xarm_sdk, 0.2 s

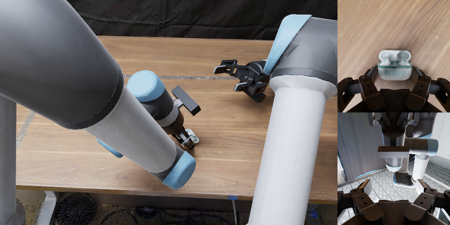R 543 -106 189, -55 79 29, -82 -57 0, 78. L 463 8 20, 23 -33 -92, -82 -57 0, 64. Camera -100 30 723, 69 2 -72, 4 -100 0
right.set_servo_cartesian([543.2, -106.1, 188.6, 0.3, 73.0, 125.1])
right.set_gripper_position(783)
left.set_servo_cartesian([463.5, 7.9, 20.2, 179.9, -23.4, -55.0])
left.set_gripper_position(639)

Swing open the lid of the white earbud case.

right.set_servo_cartesian([543.2, -106.2, 188.5, 0.3, 73.0, 125.2])
right.set_gripper_position(784)
left.set_servo_cartesian([463.5, 8.0, 20.3, 179.9, -23.5, -55.0])
left.set_gripper_position(809)
